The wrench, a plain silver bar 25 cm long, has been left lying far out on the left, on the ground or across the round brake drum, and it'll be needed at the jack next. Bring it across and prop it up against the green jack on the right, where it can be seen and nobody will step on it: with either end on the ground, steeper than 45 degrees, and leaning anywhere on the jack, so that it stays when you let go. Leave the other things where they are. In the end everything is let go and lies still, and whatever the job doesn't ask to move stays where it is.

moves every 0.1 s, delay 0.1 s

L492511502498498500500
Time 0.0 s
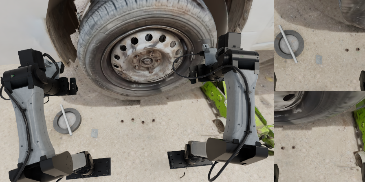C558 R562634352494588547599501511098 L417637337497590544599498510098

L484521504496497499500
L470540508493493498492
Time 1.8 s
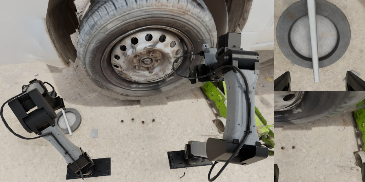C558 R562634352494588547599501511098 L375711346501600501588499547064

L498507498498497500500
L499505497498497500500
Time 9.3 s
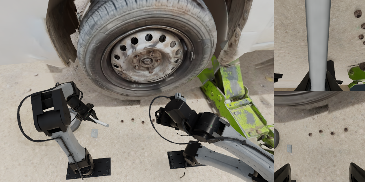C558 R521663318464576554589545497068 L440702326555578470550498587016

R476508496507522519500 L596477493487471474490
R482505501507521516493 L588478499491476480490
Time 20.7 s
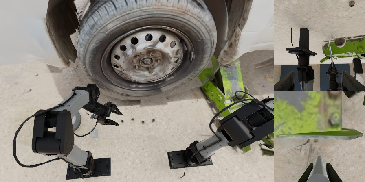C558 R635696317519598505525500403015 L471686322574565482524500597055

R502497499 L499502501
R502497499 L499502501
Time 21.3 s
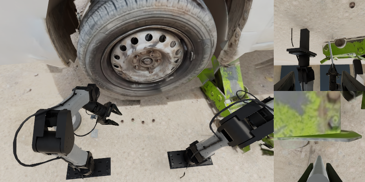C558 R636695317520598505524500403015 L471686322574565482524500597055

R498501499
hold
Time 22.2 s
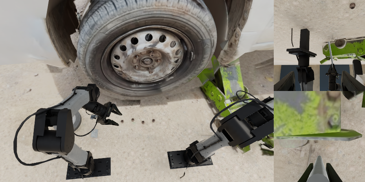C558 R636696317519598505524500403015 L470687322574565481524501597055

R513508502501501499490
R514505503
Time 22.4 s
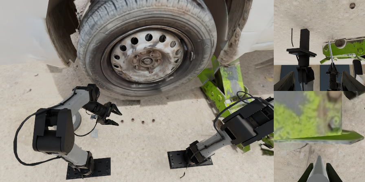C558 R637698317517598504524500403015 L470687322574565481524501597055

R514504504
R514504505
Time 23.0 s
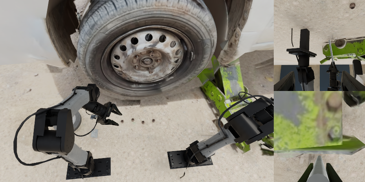C558 R641700317518598504523500403015 L470687322574565481524501597055

R509503503
R507502503
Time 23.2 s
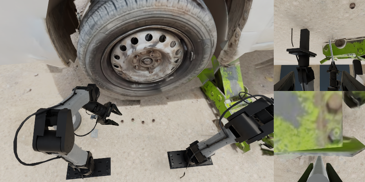C558 R642701318518598504523500403015 L470687322574565481524501597055

R506501502
R505500502
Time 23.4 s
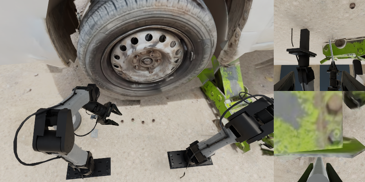C558 R642701318517598504522500403015 L470687322574565481524501597055

R505500502
R505500502
R505500502
R505500502
R505500502
R505500503
R505500503
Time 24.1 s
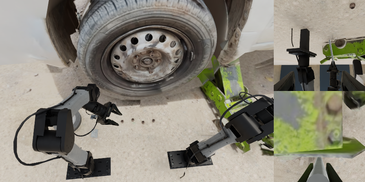C558 R642701318517598504523500403015 L470687322574565481524501597055

R505500503
R505500502
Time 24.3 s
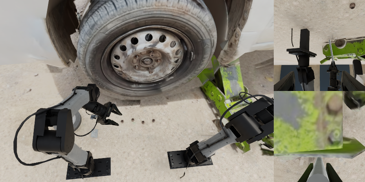C558 R642701318517598504523500403015 L470687322574565481524501597055

R505500502
R505500502500501498540
R504500502500501498540
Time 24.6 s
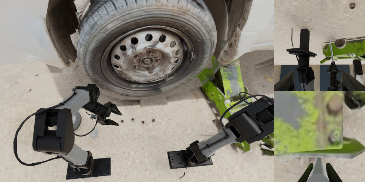C558 R642701318518598504523500403020 L470687322574565481524501597055

R503501501500501499535
R496504498499501502507
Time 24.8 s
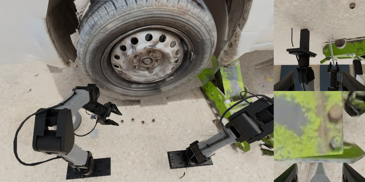C558 R645700319521598506523501403055 L470687322574565481524501597055

R492506497498501504500
R491506496498501504500
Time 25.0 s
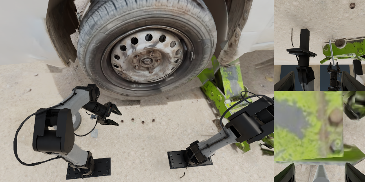C558 R646700319522597507523501403059 L470687322574565481524501597055

R490506496498501504500
R490507496498501504500
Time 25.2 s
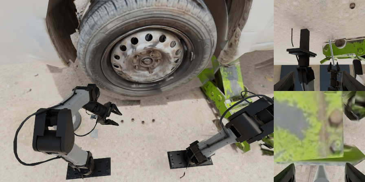C558 R646700320523597507523501403059 L470687322574565481524501597055

R487495495498501504500
R484482495498501505500
R480464494498501505500
R476449493498501504500
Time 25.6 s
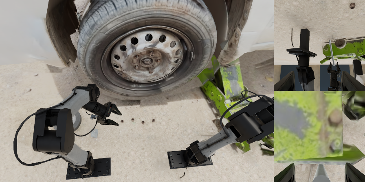C558 R646697320522597506523501403059 L470687322574565481524501597055

R474448492498501504500
R472454491498501505500
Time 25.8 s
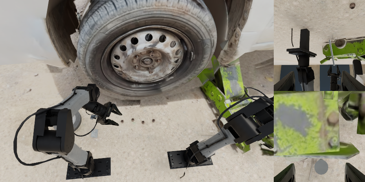C558 R646689320524597507523502403059 L470687322574565481524501597055

R472472490497501507500
R472485490496501508500
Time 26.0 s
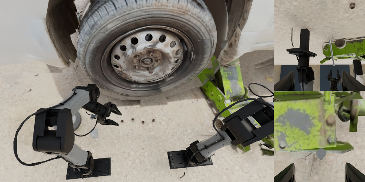C558 R645680319525596508523502403059 L470687322574565481524501597055

R474494492496501508500
R479496493497501506500
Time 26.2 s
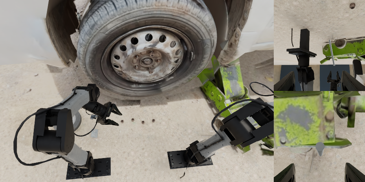C558 R644679318523597507523501403059 L470687322574565481524501597055

R482496494498501505500
R484496495498501504500
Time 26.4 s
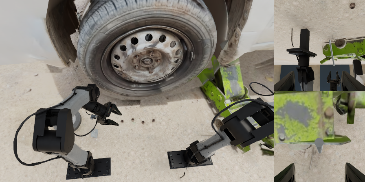C558 R643679318521597506523501403059 L470687322574565481524501597055

R486496496498501503500
R486496496499501503500
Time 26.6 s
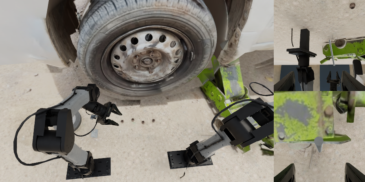C558 R642679318521598506523501403059 L470687322574565481524501597055

R486496496499501503500
R486496496499501503500
R486496496499501503500
R486496496499501503500
R486496496499501503500
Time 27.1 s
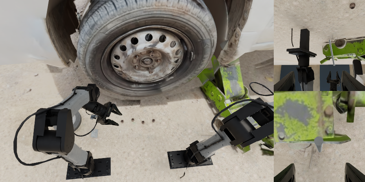C558 R642679318521598506523501403059 L470687322574565481524501597055

R488497497
R491499498
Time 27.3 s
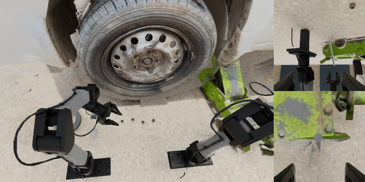C558 R641678317520598506523501403059 L470687322574565481524501597055

R494503499
R495504500
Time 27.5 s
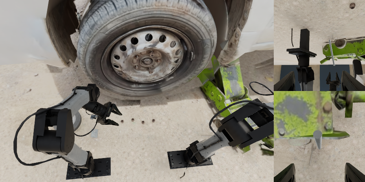C558 R640677317520598505522501403059 L470687322574565481524501597055

R496504500
R497504500
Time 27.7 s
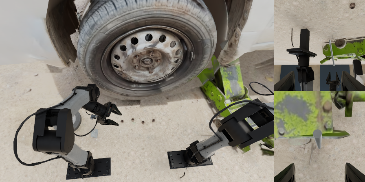C558 R640677317520598505522501402059 L470687322574565481524501597055

R497504500
R497504501
R497504500
R497504500
R497504500
R497504500
R497504500
R497504500
R497504501
R497504500
R497504500
R497504499
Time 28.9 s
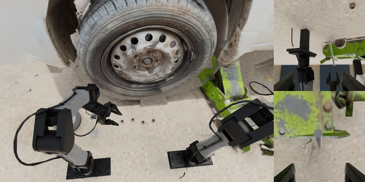C558 R640677317520598505522501403059 L470687322574565481524501597055

R497503499
R497504499
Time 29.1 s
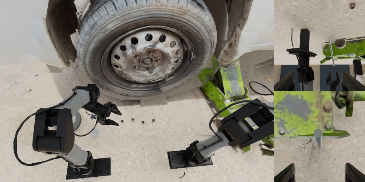C558 R640677317520598505522501403059 L470687322574565481524501597055

R497504499
R498503499
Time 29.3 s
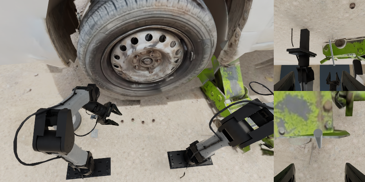C558 R640677317520598505522501403059 L470687322574565481524501597055

R498504499
R498504500
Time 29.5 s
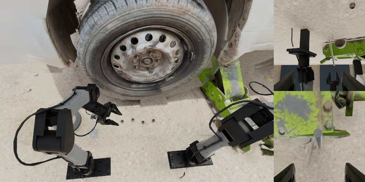C558 R640677317519598505522501403059 L470687322574565481524501597055

done
